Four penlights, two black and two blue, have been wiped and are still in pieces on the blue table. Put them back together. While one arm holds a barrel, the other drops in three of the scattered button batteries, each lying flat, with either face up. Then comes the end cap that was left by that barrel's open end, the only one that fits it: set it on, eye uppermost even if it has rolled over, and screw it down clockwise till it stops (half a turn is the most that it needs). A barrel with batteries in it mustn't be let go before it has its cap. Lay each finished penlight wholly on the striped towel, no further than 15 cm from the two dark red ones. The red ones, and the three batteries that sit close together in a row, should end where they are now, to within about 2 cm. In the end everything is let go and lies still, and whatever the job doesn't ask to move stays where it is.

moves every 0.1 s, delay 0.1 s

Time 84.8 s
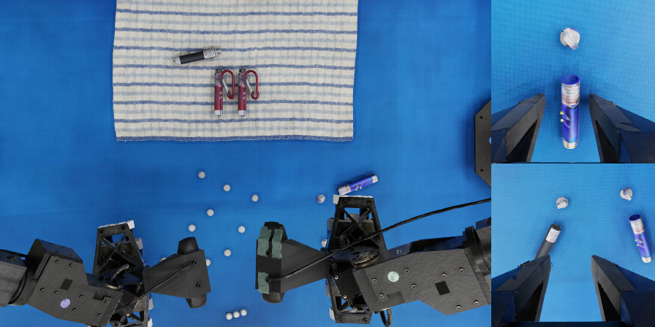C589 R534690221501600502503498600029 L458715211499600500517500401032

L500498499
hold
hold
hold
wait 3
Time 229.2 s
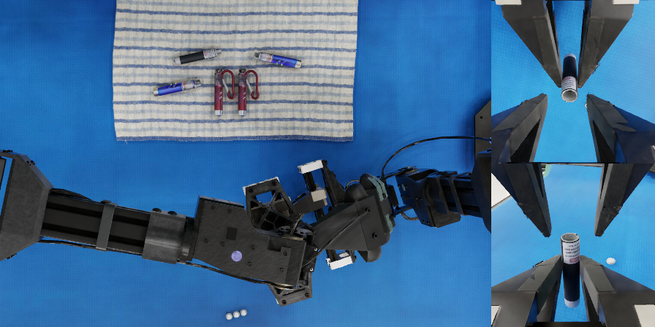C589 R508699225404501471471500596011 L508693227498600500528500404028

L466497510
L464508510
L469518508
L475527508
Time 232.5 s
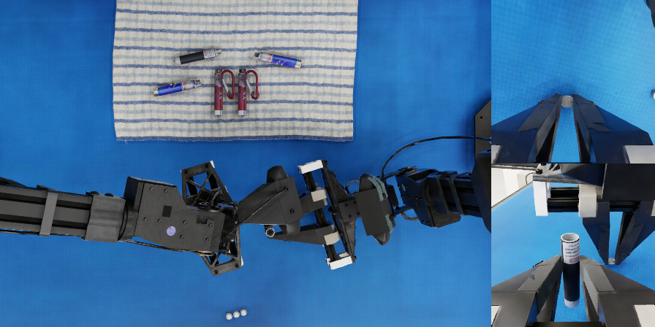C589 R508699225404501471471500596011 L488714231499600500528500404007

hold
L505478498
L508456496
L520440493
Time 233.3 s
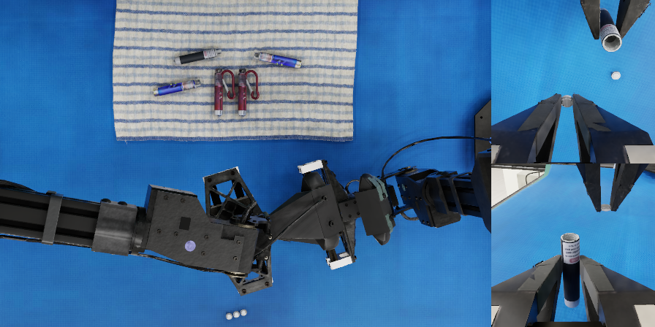C589 R508699225404501471471500596011 L499693229498600500529501404007

L521490492
L515498495
L512499495
L510499495
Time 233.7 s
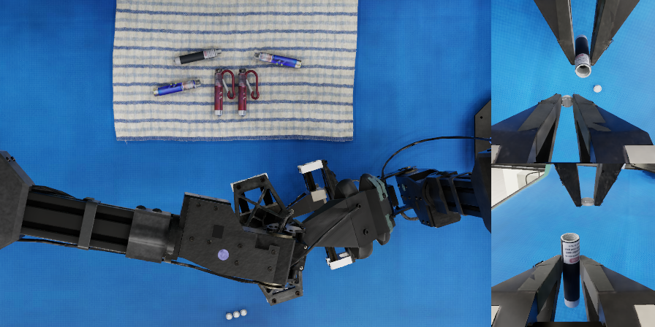C589 R508699225404501471471500596011 L506690228498600500529501404007

L510498495
L510498496
L509497496
L507495496
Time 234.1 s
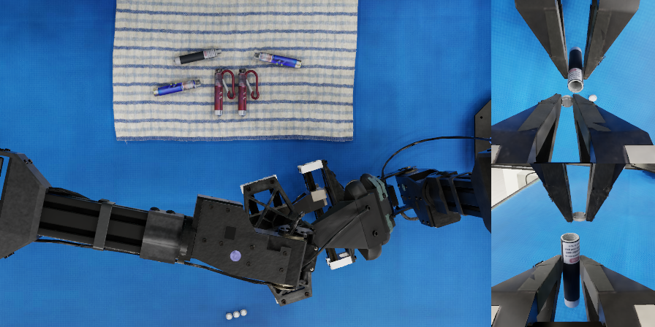C589 R508699225404501471471500596011 L509692227497600500529501404007

L504494496
L503494497
L502494497
L502494497
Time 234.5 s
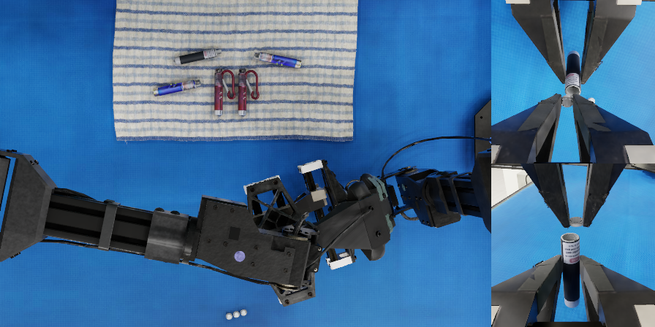C589 R508699225404501471471500596011 L510692227498600500529501404007

L502494497
L502494497
L502494498
L501496499
L500498500
L500497500
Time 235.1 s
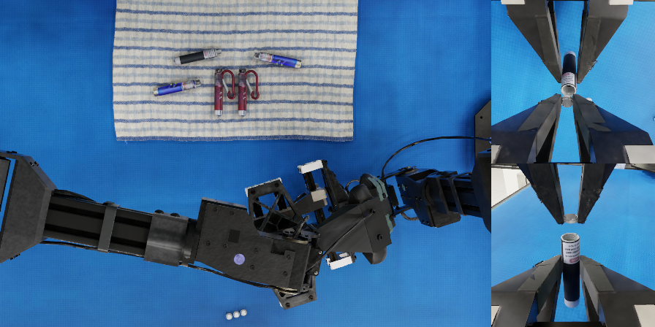C589 R508699225404501471471500596011 L510691226499600500529501404007

hold
L500497500
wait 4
L500498501
hold
hold
hold
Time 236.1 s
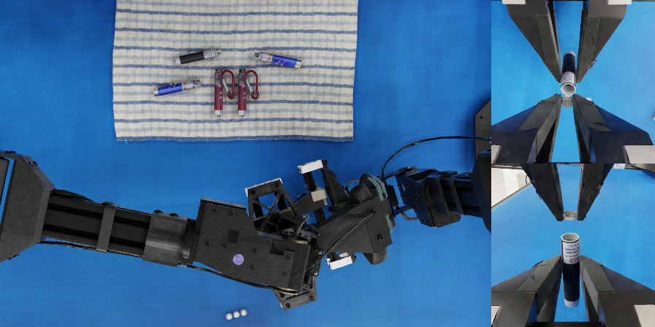C589 R508699225404501471471500596011 L510691226499600500529500404007

hold
L500503500
L500506501
L500509500
L499508500
L499506501
L499505501
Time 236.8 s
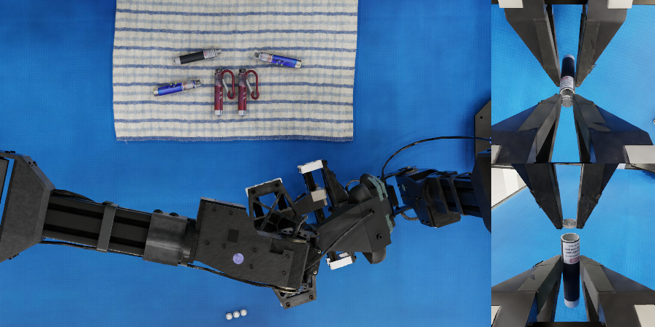C589 R508699225404501471471500596011 L511692226500600500529500404007

L498504500
L499504500
L499503501
L499502501
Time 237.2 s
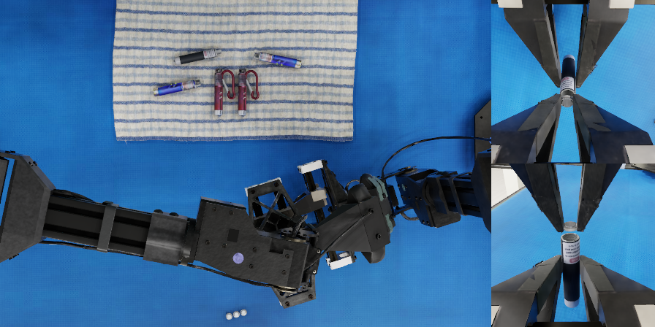C589 R508699225404501471471500596011 L510693226499600500529500404007

L499502500
L499502501
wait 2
L500501499500500500522
L500501499500500500522
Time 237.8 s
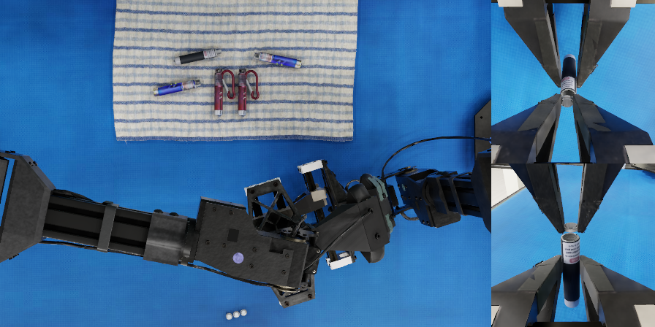C589 R508699225404501471471500596011 L510693226499600500529500404011

L500501500500500500513
hold
L493492495
L486481490
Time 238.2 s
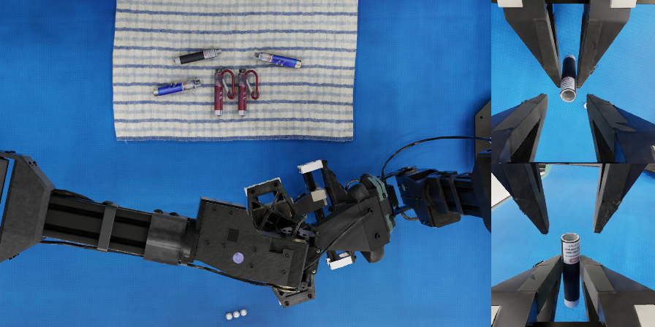C589 R508699225404501471471500596011 L510693226499600500529500404028

L477488484
L473501481
L473512480
L479522485
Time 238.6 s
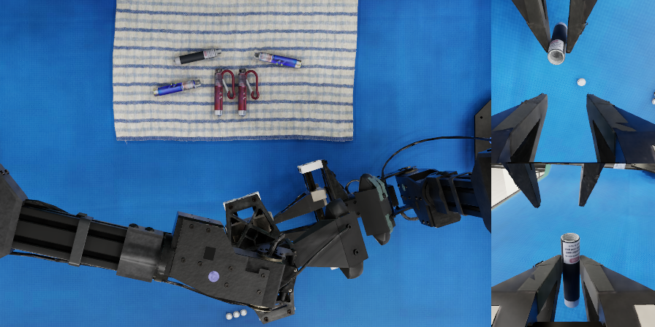C589 R508699225404501471471500596011 L502693221498600500529501404028

L485529490
L490531495
L493524496
L495520497
